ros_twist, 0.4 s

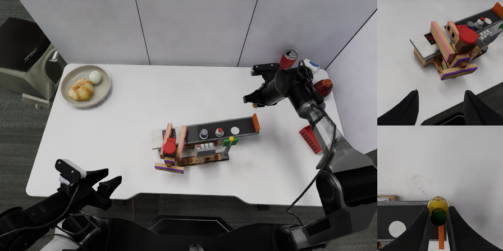R 404 -208 194, 30 8 -95, 21 -98 -2, 14. L 122 212 261, 60 -48 -64, -43 -87 25, 40. Camera 2 0 859, 42 3 -91, 4 -100 -1

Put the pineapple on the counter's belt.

right_twist: {linear: {x: -0.059, y: 0.087, z: -0.049}, angular: {x: 0.00, y: 0.13, z: -0.10}}
right_gripper: {position: 0.000}
left_twist: {linear: {x: 0.000, y: 0.000, z: 0.000}, angular: {x: 0.00, y: 0.00, z: 0.00}}
left_gripper: {position: 0.040}
